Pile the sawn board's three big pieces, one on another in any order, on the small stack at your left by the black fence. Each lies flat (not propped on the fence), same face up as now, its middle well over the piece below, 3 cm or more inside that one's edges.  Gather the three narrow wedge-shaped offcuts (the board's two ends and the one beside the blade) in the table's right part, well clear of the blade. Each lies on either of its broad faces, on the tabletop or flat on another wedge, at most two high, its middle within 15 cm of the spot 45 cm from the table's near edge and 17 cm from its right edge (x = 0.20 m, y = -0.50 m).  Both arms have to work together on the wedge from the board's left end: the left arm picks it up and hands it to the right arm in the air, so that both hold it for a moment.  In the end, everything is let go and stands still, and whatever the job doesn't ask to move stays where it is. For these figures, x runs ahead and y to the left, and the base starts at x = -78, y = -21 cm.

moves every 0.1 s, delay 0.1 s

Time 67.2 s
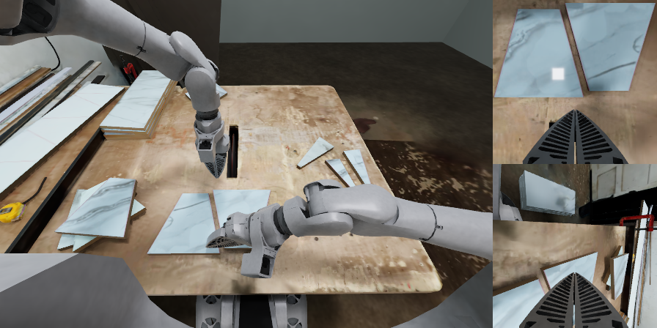C549 R478637300427568506432427501000e615574260 L480642357498600492400498501000e438499322 E500548

R547514491 L544505496
R534510493 L533504498
R526508496 L525503498e511510503
R514504497 L513502499e503507502
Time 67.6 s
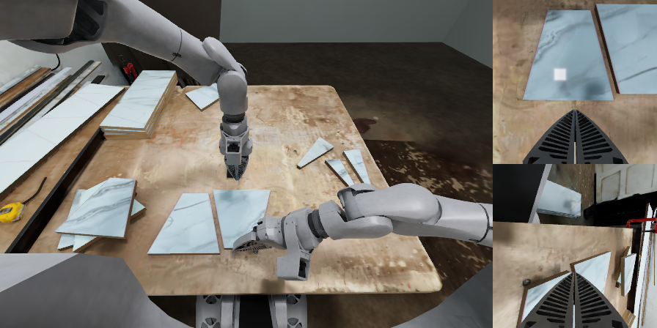C549 R493641297427568505431427501000e624563254 L494642356498600492400498501000e446502323 E500548

R506502498 L503503498
hold
hold
hold
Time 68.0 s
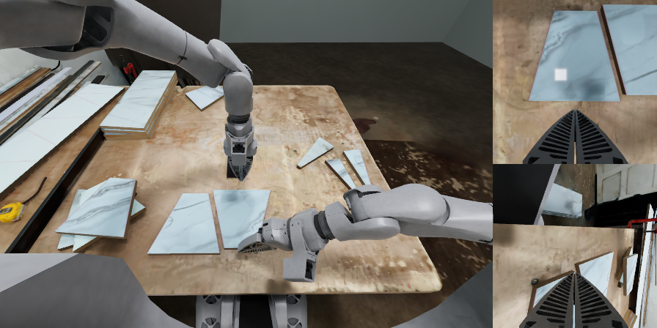C549 R494641297428569505431428501000e625562253 L495643356498600491400498501000e447503324 E500548

R501514499 L500514501500499500500
R501529499500499500500 L500529502
R500529497 L500528501
R499520497 L501521499
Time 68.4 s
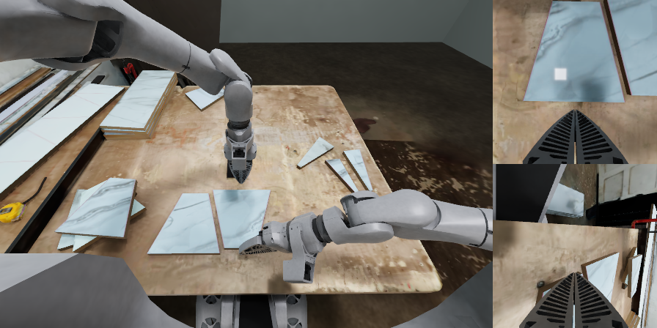C549 R495649298428569505431428500000e624564253 L495651356498600491400498500000e449508324 E500548

R499514498 L501514500
R499511498 L501511499
R499507500 L500507497
R500505502 L500505496
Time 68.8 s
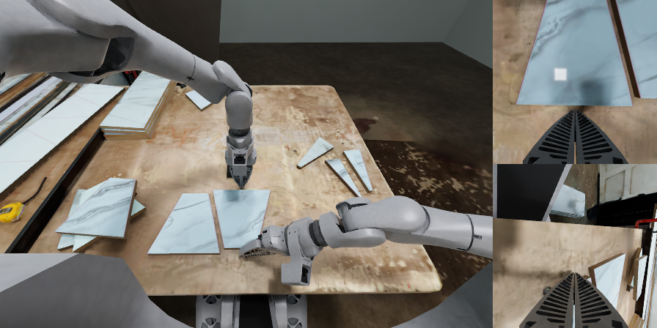C549 R494653298428569505431428501000e622567252 L495655356498600491400498500000e450511325 E500548

R500503506e496507499 L501502493
R500501509e495507500 L501501491
R501502506 L502501492
R503502511 L503501489
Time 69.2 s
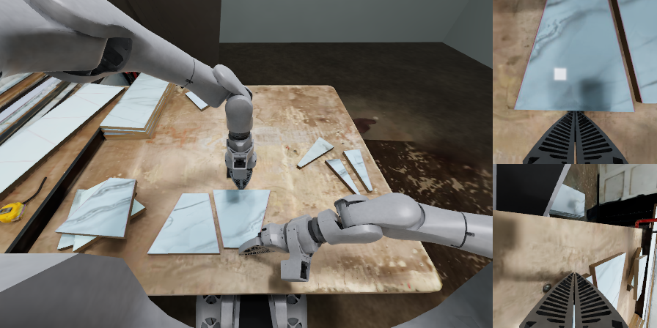C549 R494654299427568503432427501000e621569253 L495656354497600492400497499000e449511325 E500548

R503501513 L503501489
R503500515 L503501489
R503496515 L503497489
R503492515 L503493490e493498500
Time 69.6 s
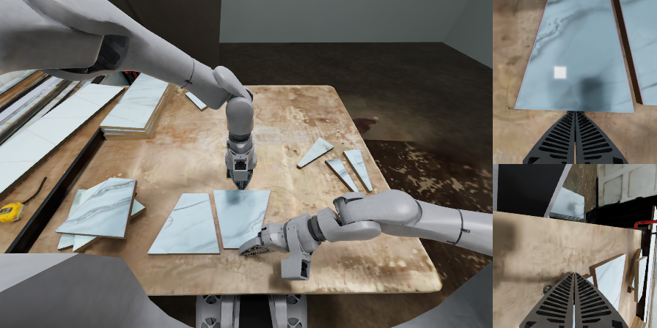C549 R494653299427568501432427501000e621569253 L495656354497600493400497499000e448509325 E500548

R503482515503502499500 L502483490e490492499
R503475515502502499500 L501477489
R503473516502502500500 L502474490
R503474516503502500500e504493500 L504473491
